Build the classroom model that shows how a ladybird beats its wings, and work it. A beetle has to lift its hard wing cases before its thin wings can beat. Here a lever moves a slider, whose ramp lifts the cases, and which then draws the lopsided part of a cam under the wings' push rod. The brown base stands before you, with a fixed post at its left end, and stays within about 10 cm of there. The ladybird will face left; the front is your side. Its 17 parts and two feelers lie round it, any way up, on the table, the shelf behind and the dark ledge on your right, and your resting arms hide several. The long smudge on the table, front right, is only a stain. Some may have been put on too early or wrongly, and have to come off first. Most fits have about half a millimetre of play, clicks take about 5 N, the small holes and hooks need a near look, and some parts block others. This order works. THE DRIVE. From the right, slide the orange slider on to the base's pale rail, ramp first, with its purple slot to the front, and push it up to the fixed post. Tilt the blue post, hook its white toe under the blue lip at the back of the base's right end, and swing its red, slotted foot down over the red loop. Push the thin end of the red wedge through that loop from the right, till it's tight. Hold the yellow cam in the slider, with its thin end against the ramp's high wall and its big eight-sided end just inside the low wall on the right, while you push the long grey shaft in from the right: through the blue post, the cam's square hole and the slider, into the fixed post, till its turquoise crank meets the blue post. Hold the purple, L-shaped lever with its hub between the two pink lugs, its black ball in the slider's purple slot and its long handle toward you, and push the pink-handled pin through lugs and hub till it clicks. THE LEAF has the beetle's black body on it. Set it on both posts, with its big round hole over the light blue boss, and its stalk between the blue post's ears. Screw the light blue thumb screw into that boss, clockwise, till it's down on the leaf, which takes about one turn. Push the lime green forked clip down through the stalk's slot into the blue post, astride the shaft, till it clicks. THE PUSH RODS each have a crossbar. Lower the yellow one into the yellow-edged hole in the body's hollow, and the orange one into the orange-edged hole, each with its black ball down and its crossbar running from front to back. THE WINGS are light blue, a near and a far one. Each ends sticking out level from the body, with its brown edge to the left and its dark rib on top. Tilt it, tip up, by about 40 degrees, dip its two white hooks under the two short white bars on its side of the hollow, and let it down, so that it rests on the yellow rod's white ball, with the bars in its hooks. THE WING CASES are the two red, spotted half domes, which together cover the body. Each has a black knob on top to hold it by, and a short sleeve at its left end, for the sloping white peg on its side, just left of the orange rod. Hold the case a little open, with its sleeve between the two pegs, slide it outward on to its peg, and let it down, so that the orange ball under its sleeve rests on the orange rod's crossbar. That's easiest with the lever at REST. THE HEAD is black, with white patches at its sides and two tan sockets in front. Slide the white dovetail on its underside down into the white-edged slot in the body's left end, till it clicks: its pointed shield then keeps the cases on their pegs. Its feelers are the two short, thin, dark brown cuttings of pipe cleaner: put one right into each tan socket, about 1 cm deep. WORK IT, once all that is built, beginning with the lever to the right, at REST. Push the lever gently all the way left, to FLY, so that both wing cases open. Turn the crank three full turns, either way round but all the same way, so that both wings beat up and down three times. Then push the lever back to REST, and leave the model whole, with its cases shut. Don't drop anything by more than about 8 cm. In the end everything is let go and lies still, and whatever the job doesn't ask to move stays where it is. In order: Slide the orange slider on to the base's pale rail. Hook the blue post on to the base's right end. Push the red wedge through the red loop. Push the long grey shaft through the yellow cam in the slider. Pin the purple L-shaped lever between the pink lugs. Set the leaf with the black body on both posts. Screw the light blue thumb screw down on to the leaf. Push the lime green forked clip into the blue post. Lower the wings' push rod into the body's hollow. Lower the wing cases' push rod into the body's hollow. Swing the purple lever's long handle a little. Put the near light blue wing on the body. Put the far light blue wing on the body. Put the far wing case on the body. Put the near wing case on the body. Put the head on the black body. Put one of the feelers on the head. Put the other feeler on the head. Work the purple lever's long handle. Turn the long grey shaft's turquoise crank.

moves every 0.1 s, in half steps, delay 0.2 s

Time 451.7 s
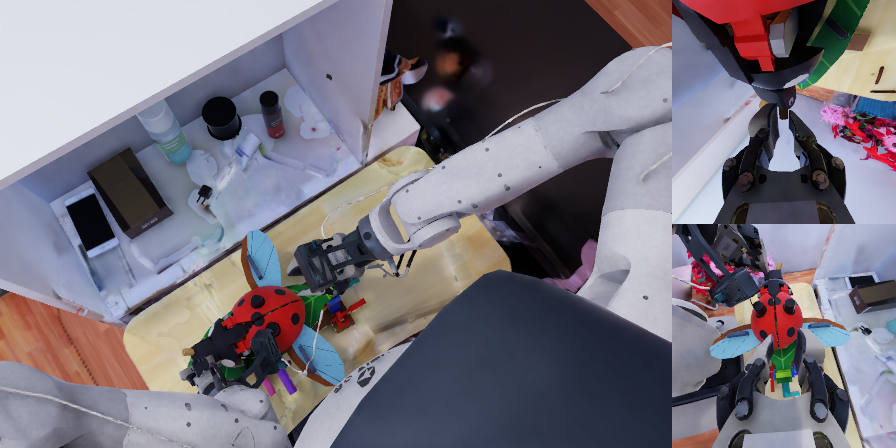C573 R480726294422550463457499590027e589645334 L438742261449578536532556424013e420631241

hold
hold
hold
hold
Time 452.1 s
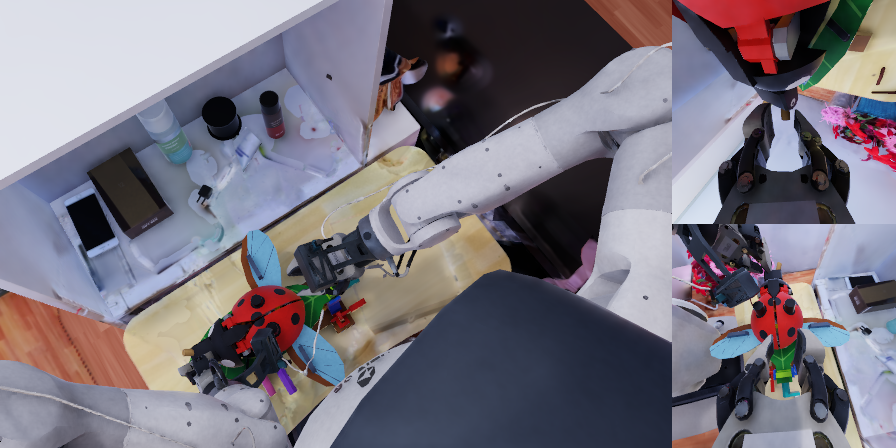C573 R480726294422550463457499590027e589645334 L438742262449578536532556424027e420630241

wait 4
L509484494
L519468486
L528458480498508496500
L529458478493516493500
L517476478487522487500e490442472
L504492479484526484500e483440457
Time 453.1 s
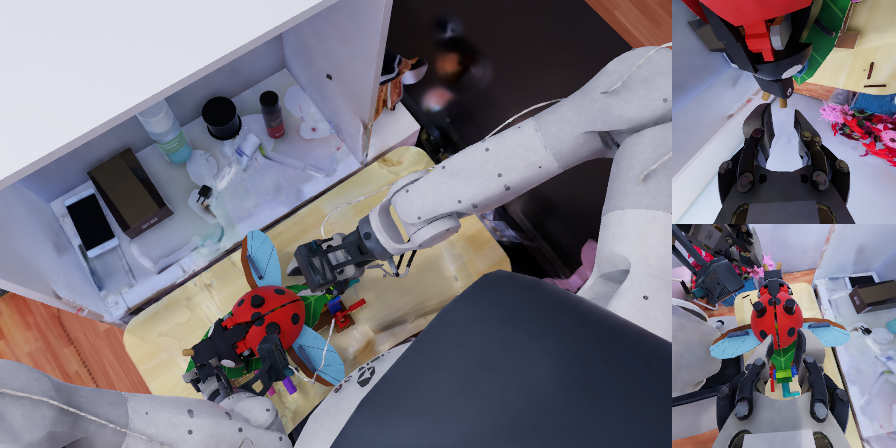C573 R480726294422550463457499590027e589645334 L442737258451580536530554422027e420626240

L487504472483528486500
L484514470484528484500
L477524466483528486494
L473528465483526486494
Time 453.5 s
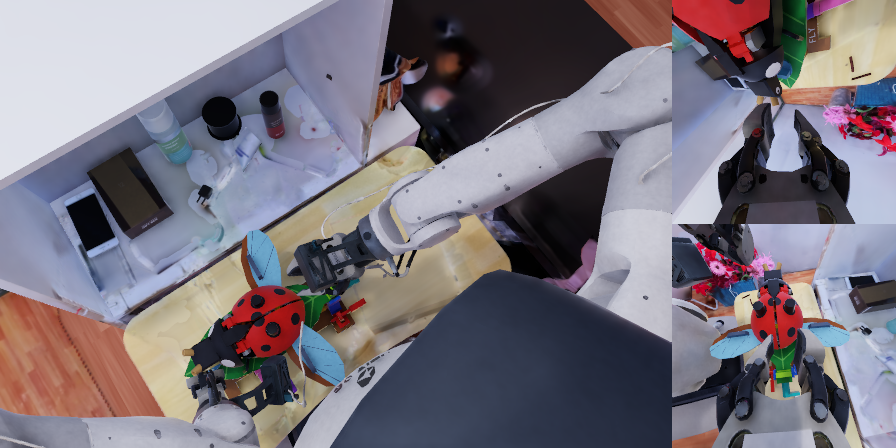C573 R480726294422550463457499590027e589645334 L445736254469589535519542411027e417616233

L468536462483526486500
L465540462483526486500
L465546459482526488500
L463550461482528488500
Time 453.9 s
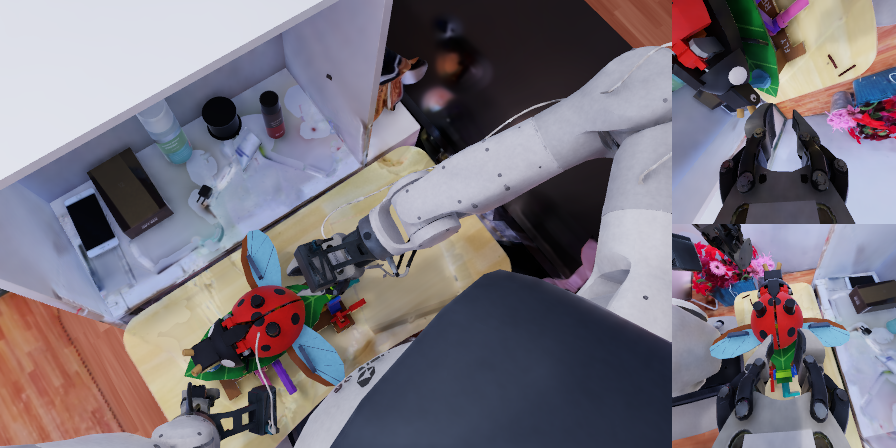C573 R480726294422550463457499590027e589645334 L442743247488595528503529404022e415611227

L466554458481528485500
L465556459481528485500
L465558459480528487500
L466558461482528488500
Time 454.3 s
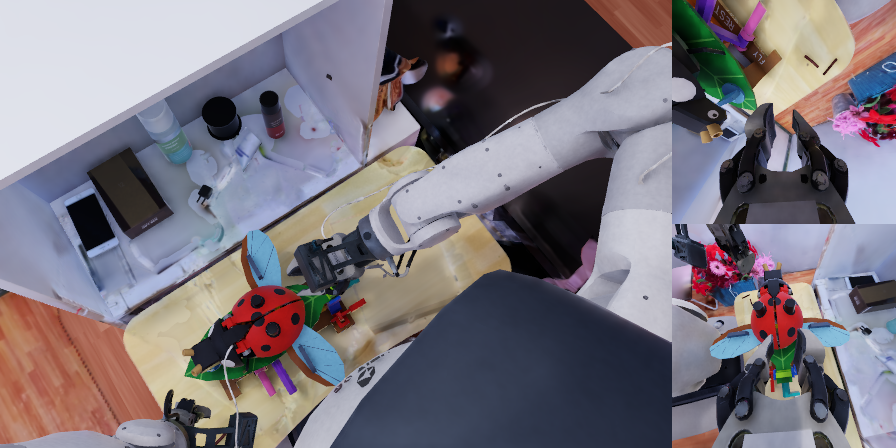C573 R480726294422550463457499590027e589645334 L437753240505598517485518403022e415614227

L472556462483528486500
L474556463481528485500
L478552468481528485500
L480550472483528486500
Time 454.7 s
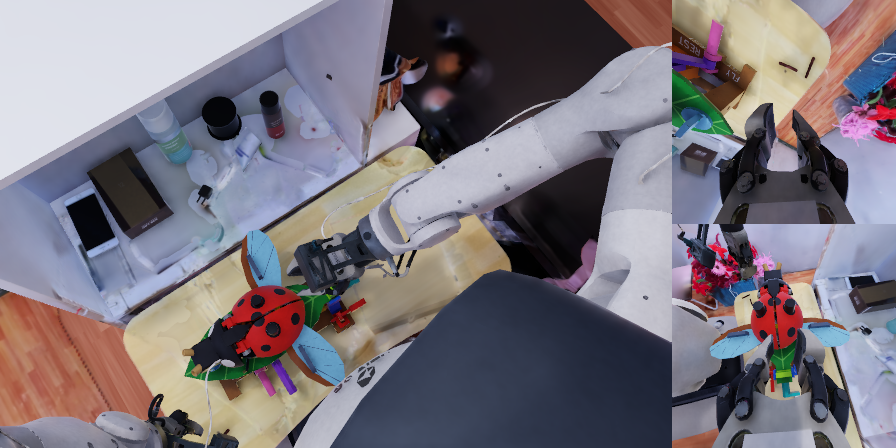C573 R480726294422550463457499590027e589645334 L432764232518598503466509406022e415622232

L486530481488518492500
L493528486488518492500
L498530484486522488500
L495526489489518491500
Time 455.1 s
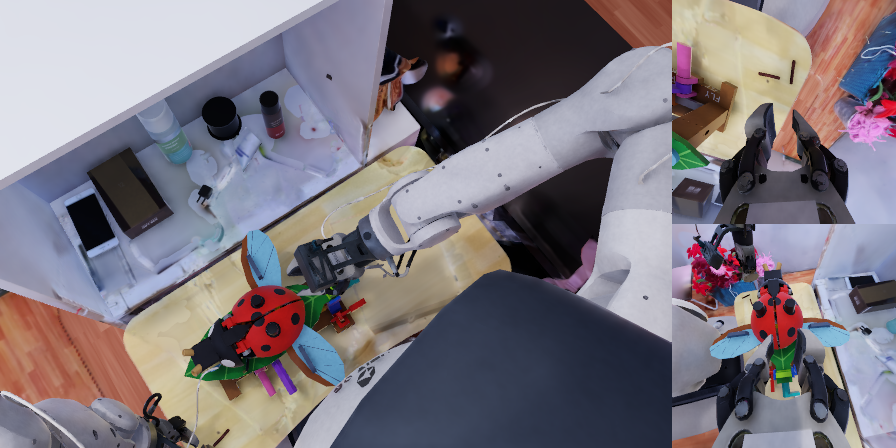C573 R480726294422550463457499590027e589645334 L429772228527596489451503413022e416632236

L499522494495508497500
L503520495
L507518493
L504514493
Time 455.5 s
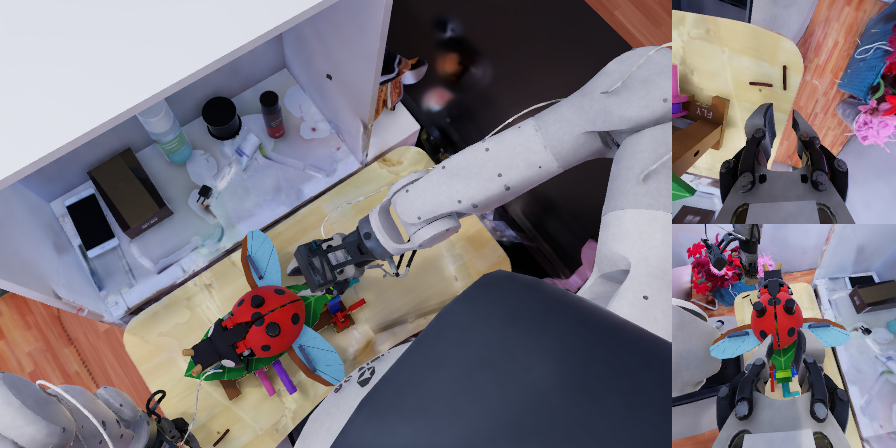C573 R480726294422550463457499590027e589645334 L429777226530593481443501418022e418639239

L503514495
L504514498498502499500
L504514498
L504510498
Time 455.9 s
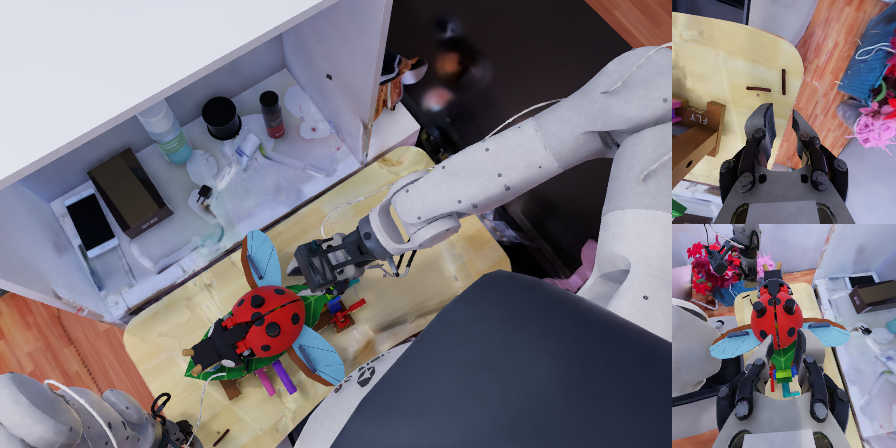C573 R480726294422550463457499590027e589645334 L430780225530593480443501418022e418642239

L502504497
hold
hold
hold
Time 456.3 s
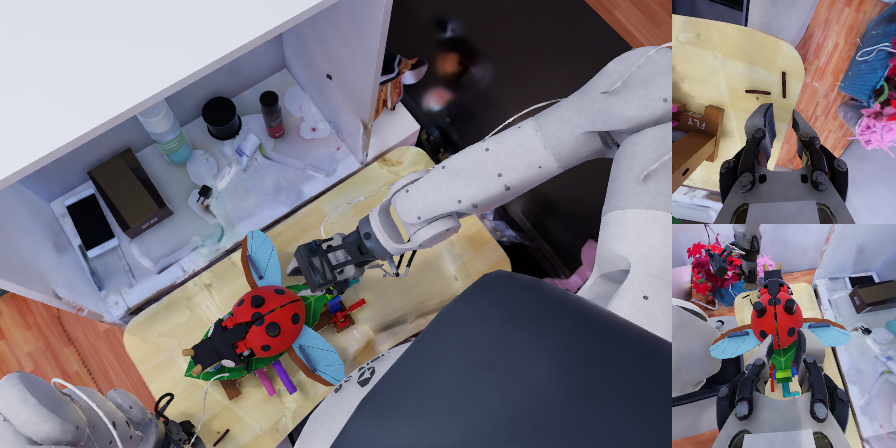C573 R480726294422550463457499590027e589645334 L431782225530593479443501418022e419644239

L505516496
L507528493
L508524491
L509520494
L508520496
L508518496
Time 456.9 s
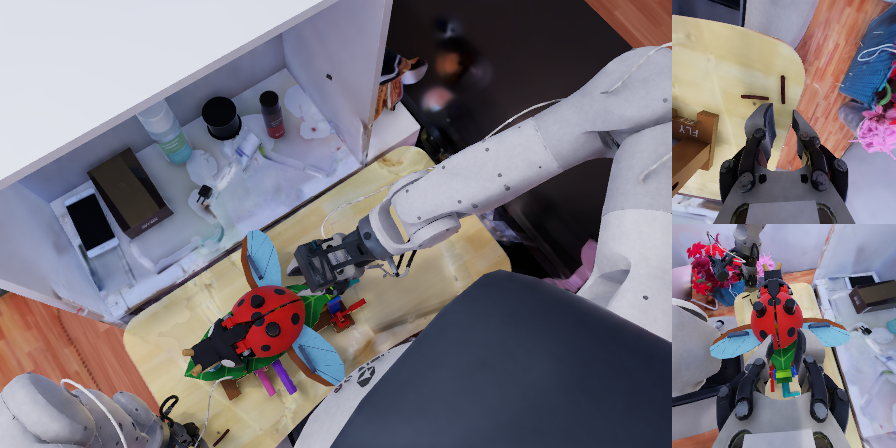C573 R480726294422550463457499590027e589645334 L432786224530593479443500418022e419648239

L505516496
L504512498
L504510498
L504508498
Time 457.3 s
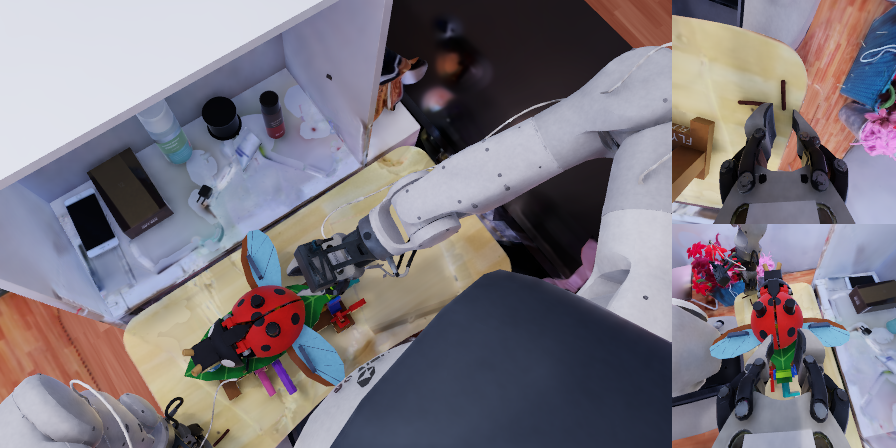C573 R480726294422550463457499590027e589645334 L433789223530593479443500418022e420651239

L504508498
L503506499
L503506499
L503506499
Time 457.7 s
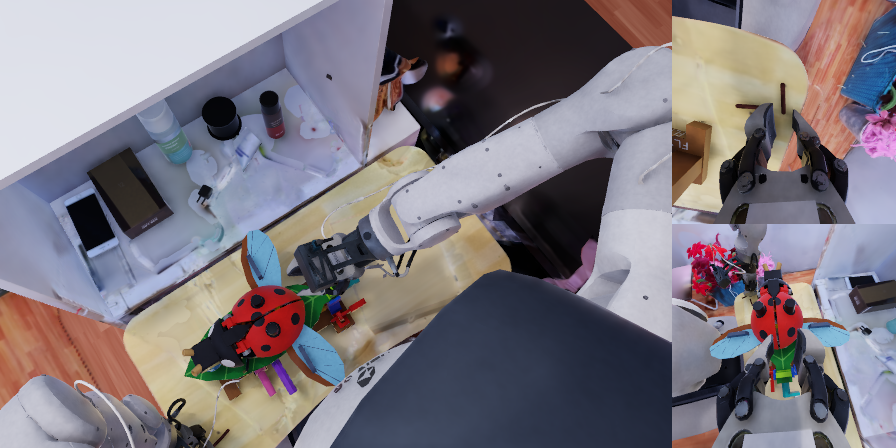C573 R480726294422550463457499590027e589645334 L434791222530593479443500418022e420652239

L501504498
hold
L503502499500500500478
L503502499500500500478
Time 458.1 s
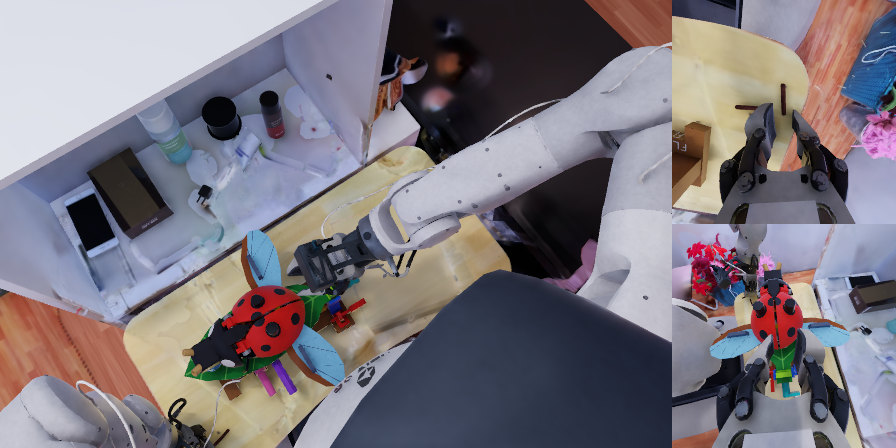C573 R480726294422550463457499590027e589645334 L434791222530593479442500418022e420653239

L502498501501500498488
L500496500
L498496499
L497498498
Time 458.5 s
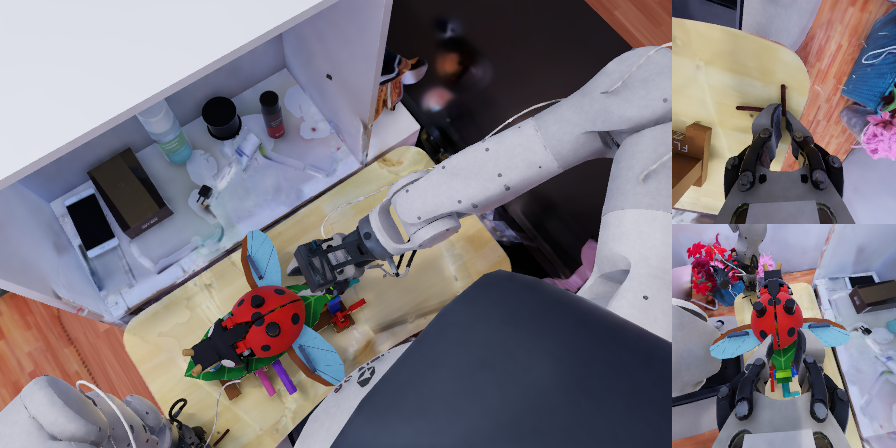C573 R480726294422550463457499590027e589645334 L434791222530593479443501418003e420653239

L498498496
L498498496
L497498498
hold
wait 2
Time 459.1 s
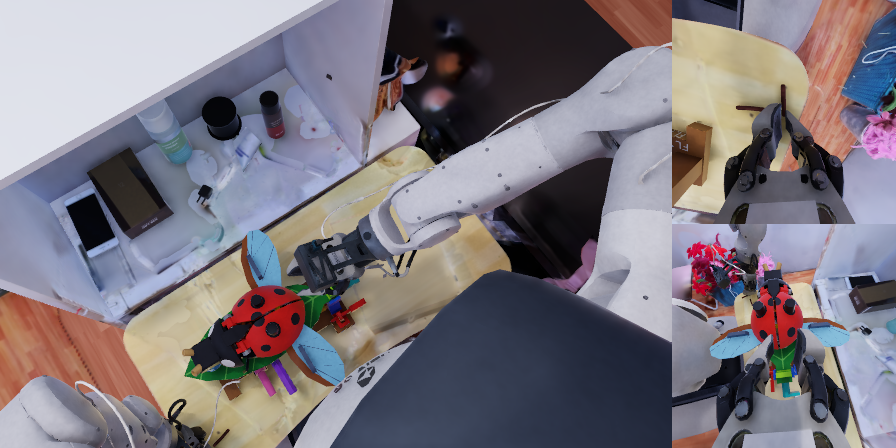C573 R480726294422550463457499590027e589645334 L434791222531593479443501418003e420652239

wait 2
L500484500
L500468500
L497448505503494507497
L496436509504488512497
L492424523504482519497
L484418538507478526497
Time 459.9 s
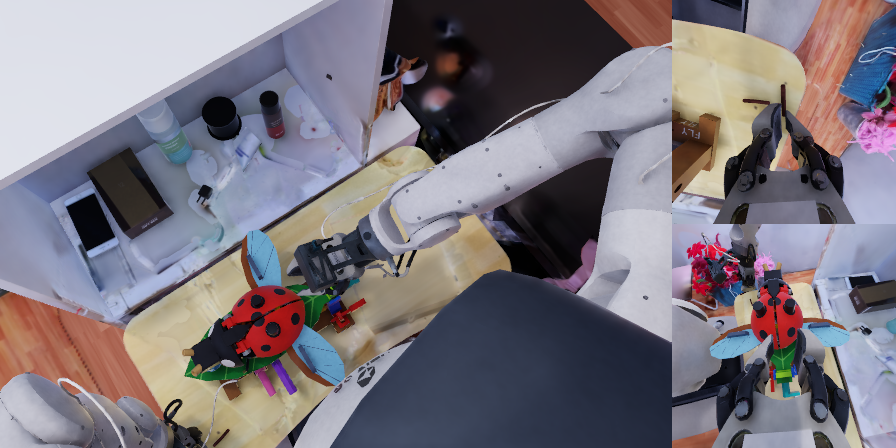C573 R480726294422550463457499590027e589645334 L433784223528594481445500417003e419644239

L479412553509478526497
L478408558508478524497
L474408567506478523497
L478408572507480522497
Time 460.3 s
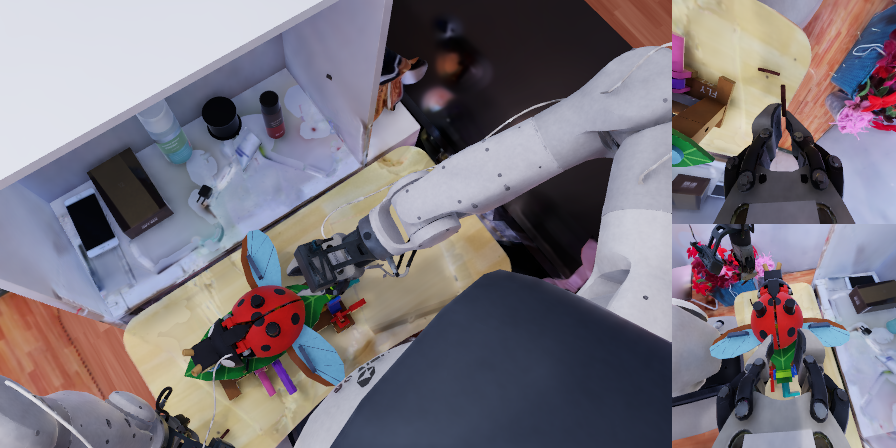C573 R480726294422550463457499590027e589645334 L429767231513598489459495409003e419626239

L476412575509482523497
L479412575509482523497
L479414578509480523497
L481416579509480526497
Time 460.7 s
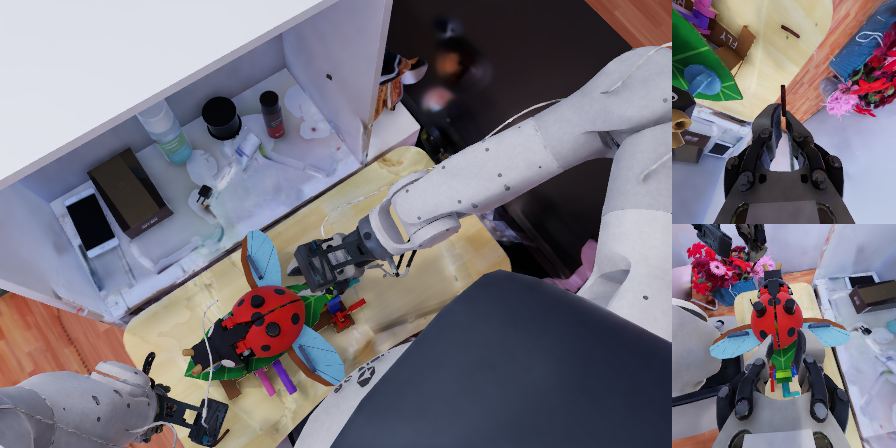C573 R480726294422550463457499590027e589645334 L424750244498600494476494403003e424608237

L485426577509480526497
L491434571509480526497
L499456555508480524497
L509476540507484522497
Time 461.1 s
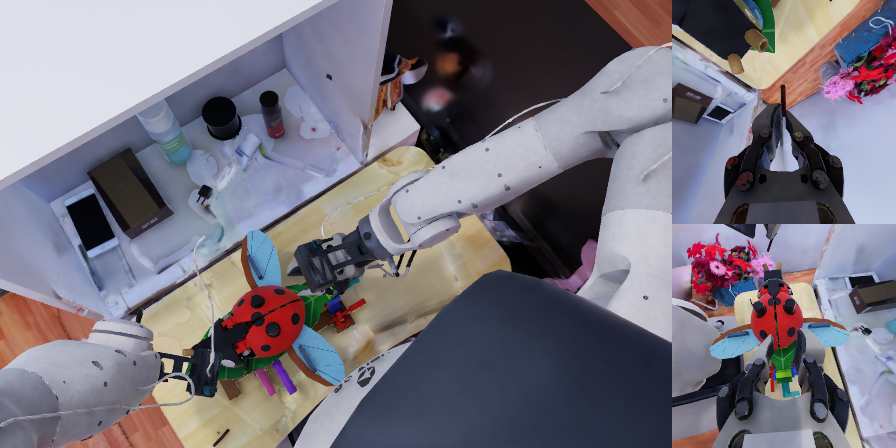C573 R480726294422550463457499590027e589645334 L419734259480598498494497400003e431597236

L511488527503488517497
L514500514502494508497
L515508510
L515512503499500502497
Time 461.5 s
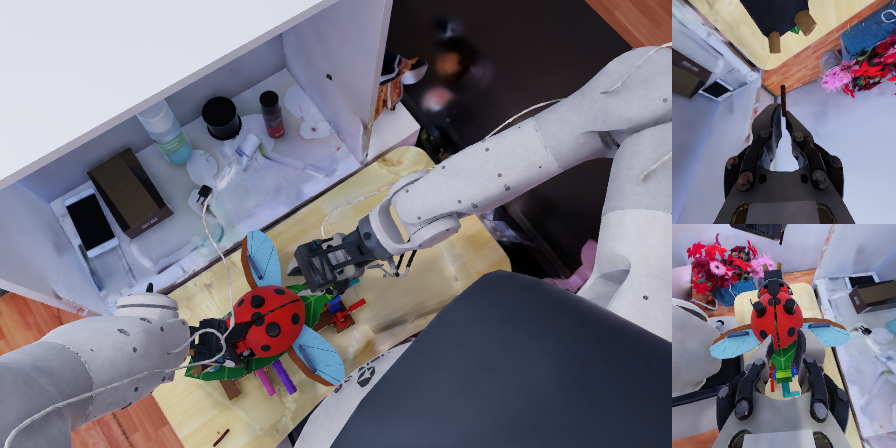C573 R480726294422550463457499590027e589645334 L420729266467594499506501400003e437595240

L515512503
L515512503502498501497
L515512503
L513510502
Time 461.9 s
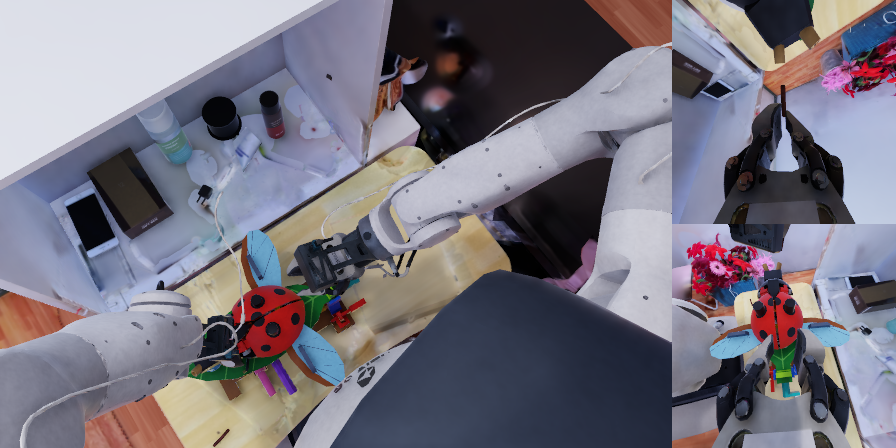C573 R480726294422550463457499590027e589645334 L422731266465594499507502400003e438596242

L510506499
L504502501
hold
hold
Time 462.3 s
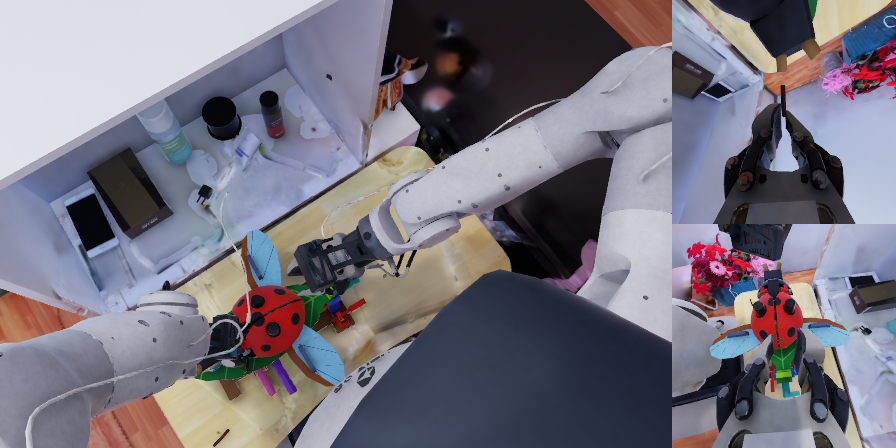C573 R480726294422550463457499590027e589645334 L424732267465594499507502400003e438597243

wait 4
L500504500499500504497
L500506500
L503506502
hold
hold
hold
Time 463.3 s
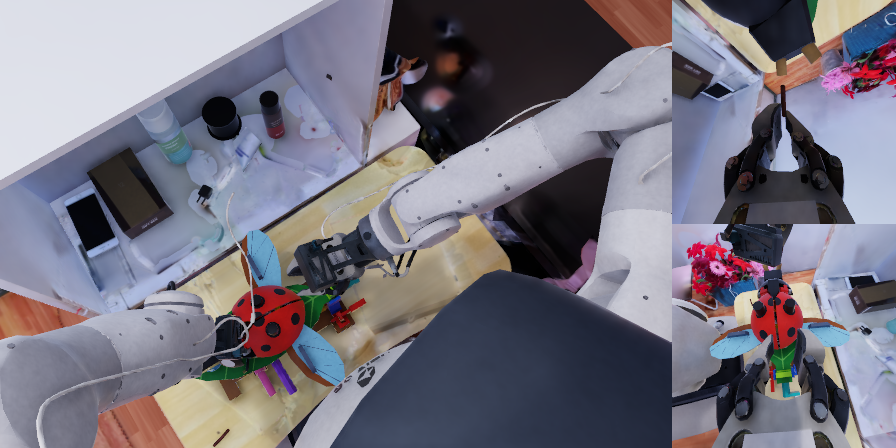C573 R480726294422550463457499590027e589645334 L424733267464593499507502400003e439598244

hold
L504504501
L507506500
L510508499
L510508499
L510510499
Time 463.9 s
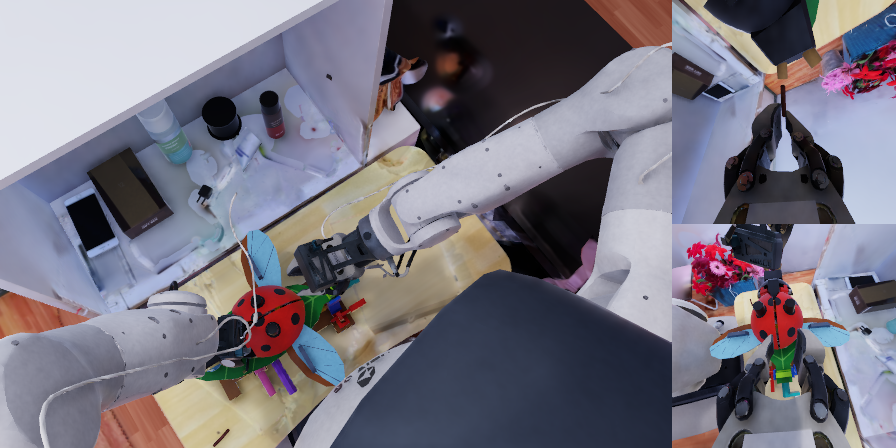C573 R480726294422550463457499590027e589645334 L425734267463593499507502400003e439599245

L509510501
L506506502
hold
hold
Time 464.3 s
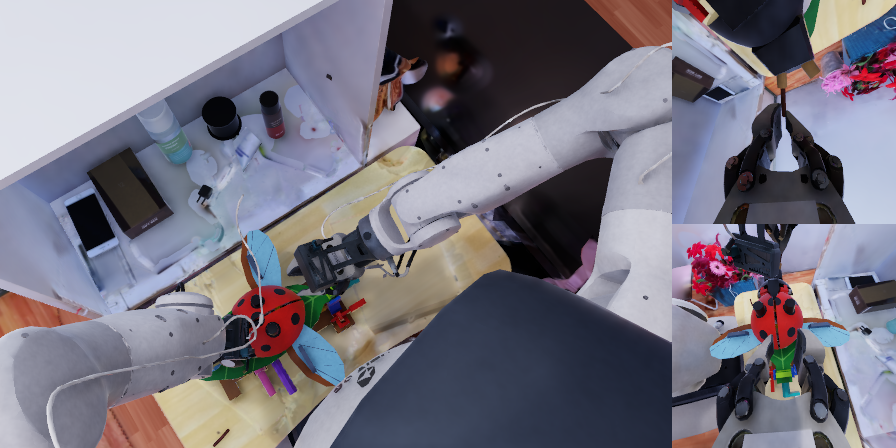C573 R480726294422550463457499590027e589645334 L426735267464593499507502400003e440600246

hold
L500500500500502500497
hold
L503502499
L506504499
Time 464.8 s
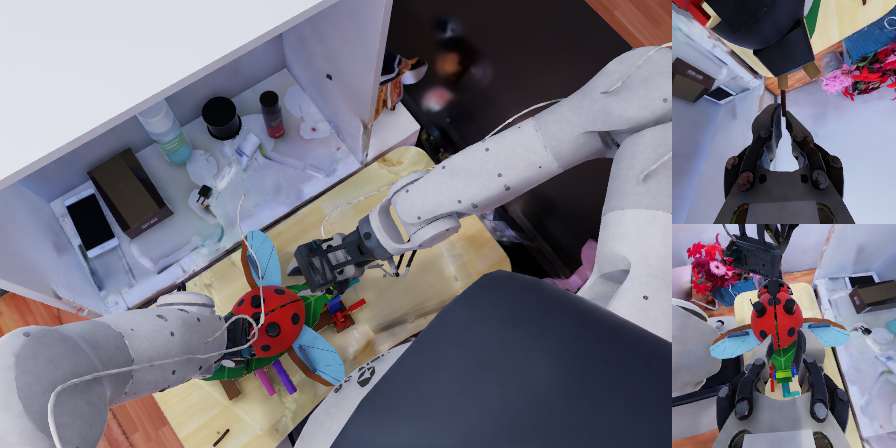C573 R480726294422550463457499590027e589645334 L427735267463593499507502400003e440601247

L508506498
L510508499
L507504500
hold
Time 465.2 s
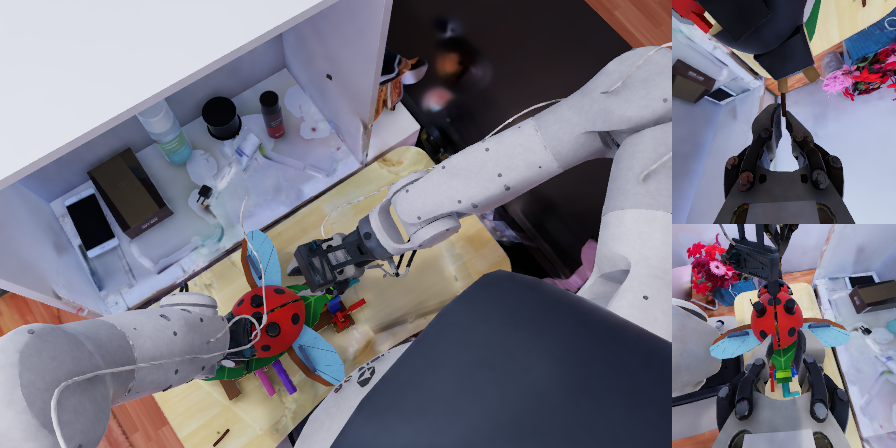C573 R480726294422550463457499590027e589645334 L428736267463593499507502400003e440601247

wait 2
L502500501503502499519
L502500501503502499519
L501500498500500500515
hold
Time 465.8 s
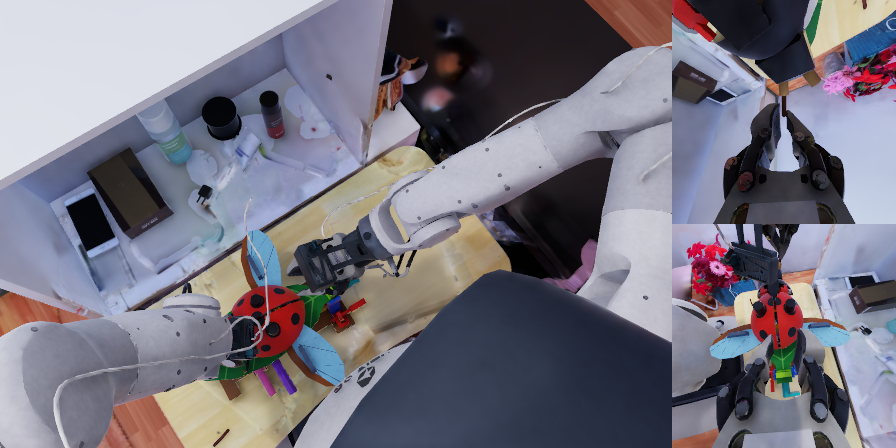C573 R480726294422550463457499590027e589645334 L428737267463593500506503400012e440602247

hold
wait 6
L506482499
L513462499
L522452496502494494500
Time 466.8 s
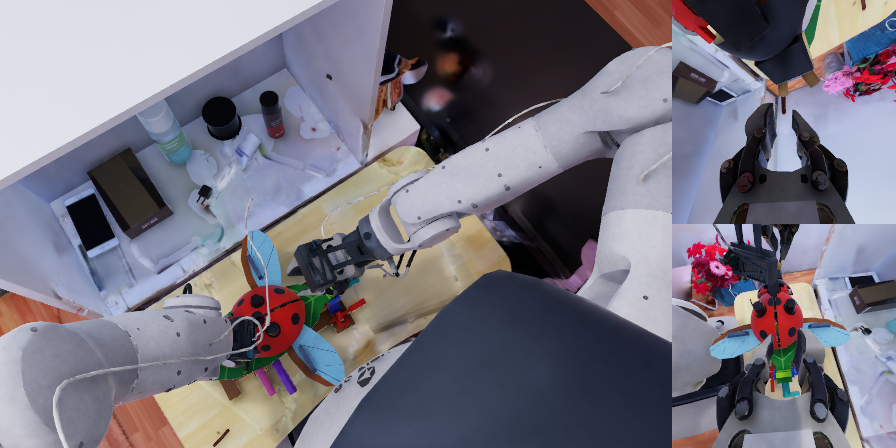C573 R480726294422550463457499590027e589645334 L428736267463593500506503400021e440601247

L524452492506488487500
L518480476509480479500
L512506460509474475500
L505530443508474477500
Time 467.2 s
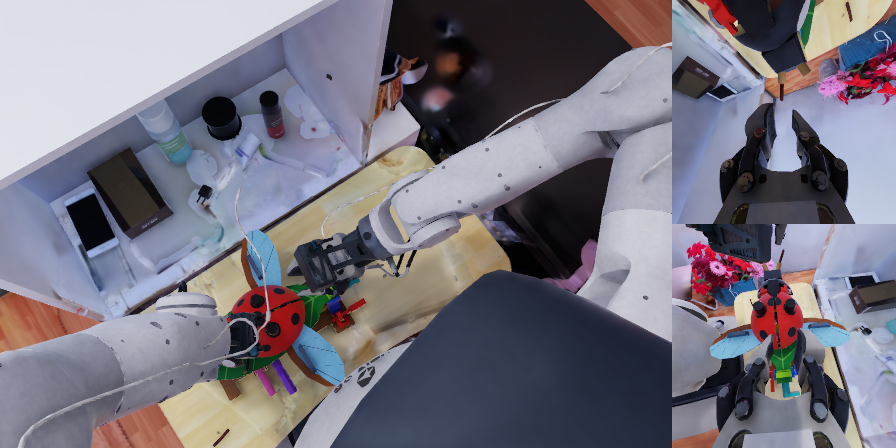C573 R480726294422550463457499590027e589645334 L432728266469595501512505401021e439594241

L503542437507476478500
L505540443504482483500
L502542446503484485500
L503550445504484483500
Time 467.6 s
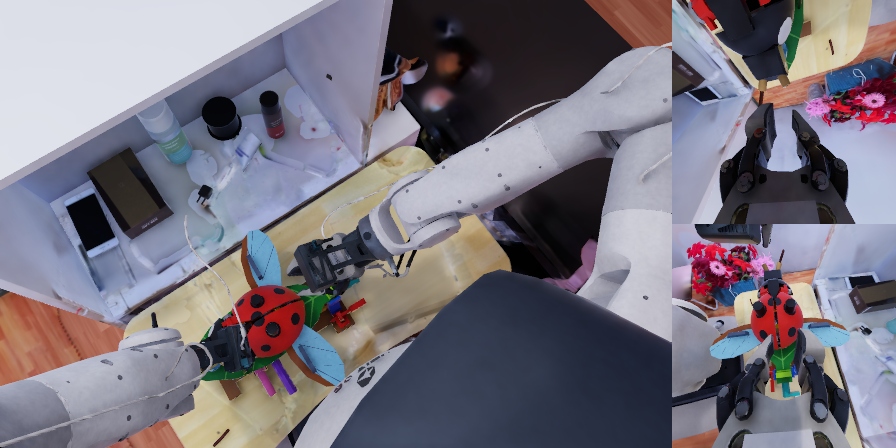C573 R480726294422550463457499590027e589645334 L433733257484599504529509405021e429596232

L502556436505480482500
L501536455501488488500
L501536455499488490500
L503546456504486486500
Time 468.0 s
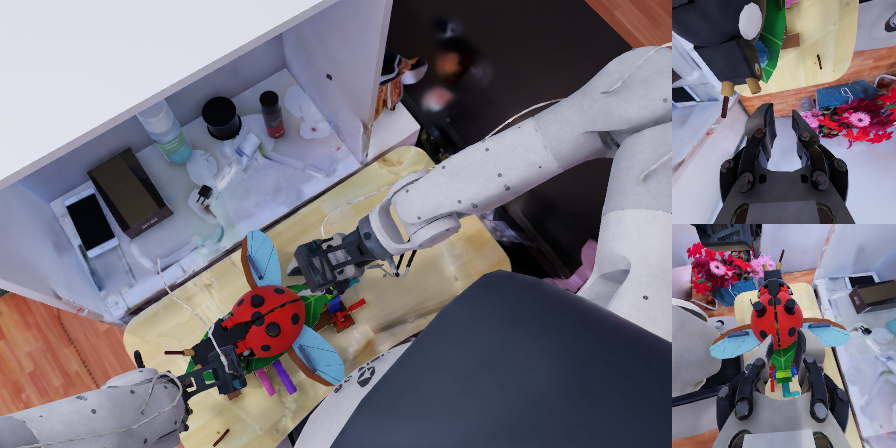C573 R480726294422550463457499590027e589645334 L434742248493599508540510409021e420603228

L498558441504482483500
L497540457502488489500
L499540458502488489500
L501550460504484486500
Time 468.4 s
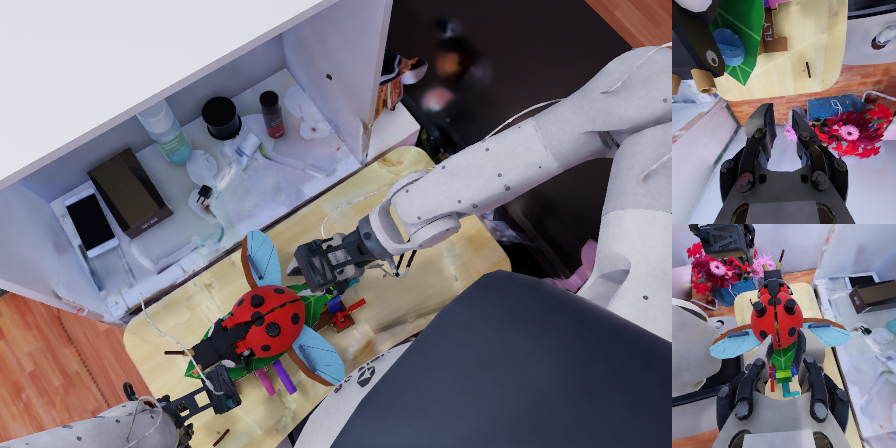C573 R480726294422550463457499590027e589645334 L434750240502599511549509413021e414611223

L498560446503482485500
L500542461502488489500
L500544461503486488500
L500554464507482483500
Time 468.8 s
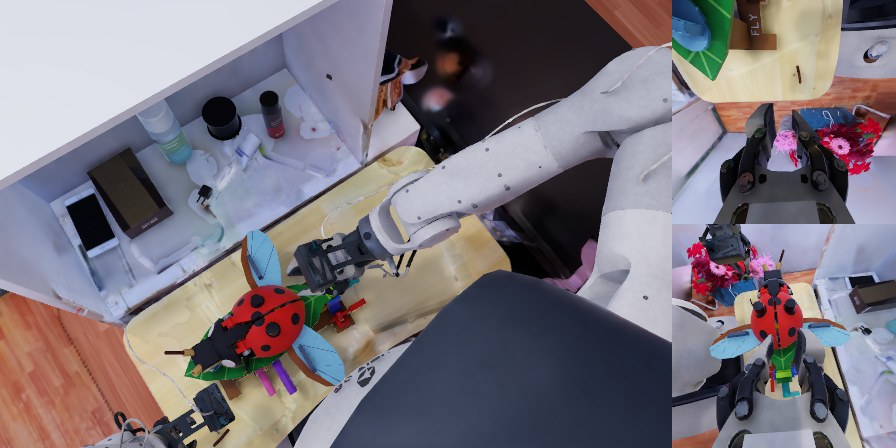C573 R480726294422550463457499590027e589645334 L434759233509598515558507419021e409620218

L498558456506482484500e484562470
L501554467506482484500e487558472
L504548476504482483500
L504540483504484486500
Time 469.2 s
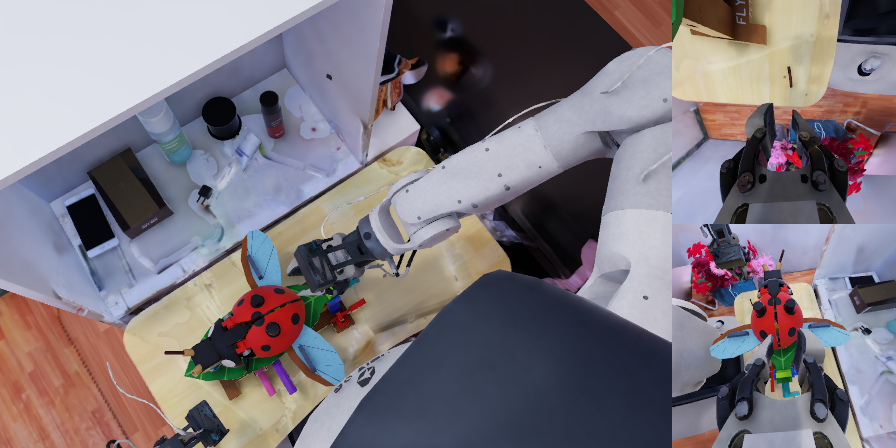C573 R480726294422550463457499590027e589645334 L435769227518596522567504426021e405630212

L503526488503488492500
L504522493501494496500
L506520502
L505520503
